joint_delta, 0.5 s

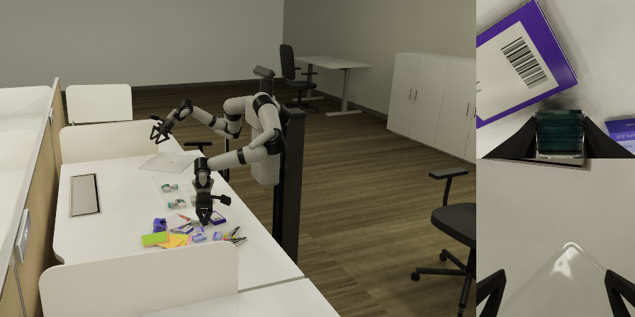R joints 11 44 42 -133 30 75 -35, 503 -406 167, 72 13 -68, 17 -99 -1, 89. L joints -38 64 -47 -102 -84 -70 -29, 410 288 18, -1 1 -100, 24 97 0, 36. Torso joints 669. Base. Camera 771 1770 845, -30 -89 -34, -95 32 0

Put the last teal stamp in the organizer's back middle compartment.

L499523498482511506499464
